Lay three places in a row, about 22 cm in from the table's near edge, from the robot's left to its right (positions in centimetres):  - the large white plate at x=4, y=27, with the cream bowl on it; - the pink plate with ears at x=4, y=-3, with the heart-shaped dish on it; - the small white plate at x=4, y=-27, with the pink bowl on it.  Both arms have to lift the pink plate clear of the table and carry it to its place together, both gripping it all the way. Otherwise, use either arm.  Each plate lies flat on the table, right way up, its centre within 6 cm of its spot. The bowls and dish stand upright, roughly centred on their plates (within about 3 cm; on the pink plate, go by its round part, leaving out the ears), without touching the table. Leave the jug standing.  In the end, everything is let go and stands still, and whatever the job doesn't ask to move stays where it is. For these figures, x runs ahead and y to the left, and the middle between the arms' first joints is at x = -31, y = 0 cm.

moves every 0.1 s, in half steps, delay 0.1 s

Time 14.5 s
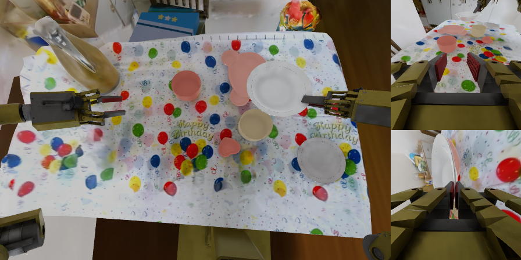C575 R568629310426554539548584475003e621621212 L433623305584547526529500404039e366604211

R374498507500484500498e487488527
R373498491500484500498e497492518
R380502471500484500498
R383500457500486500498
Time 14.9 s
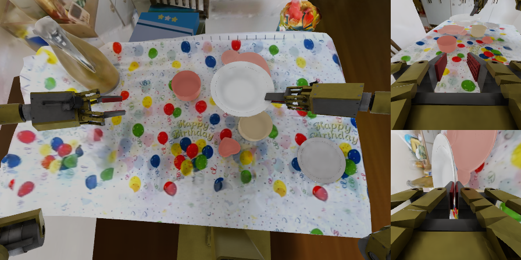C575 R541628310421554530551584481003e616618218 L433623305584547526529500404039e366604211

R387500442500486500498e484506493
R392500432500488500498e499508490
R401504421500488500498
R403502417500488500498
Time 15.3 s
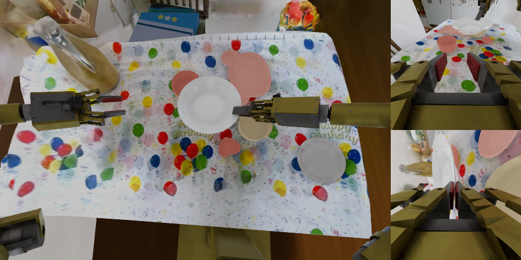C575 R517628298419554523552584486003e610619217 L433623305584547526529500404039e366604211

R401500415500488500498e485506487
R401500415500488500498e498504496
R407522421500486500498
R404536429500486500498
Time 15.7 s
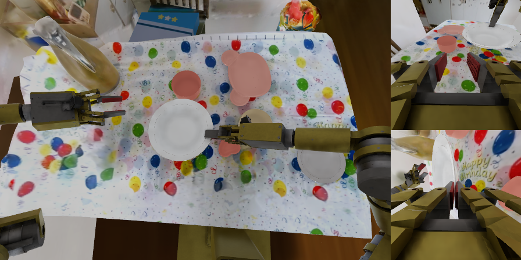C575 R496629281417554516553584491003e606620214 L433623305584547526529500404039e366605212

R419560450498488500498e496500502 L518500505
R434576470498490500498e515496515 L535500510
R467570488 L565500518
R488550493 L590498527
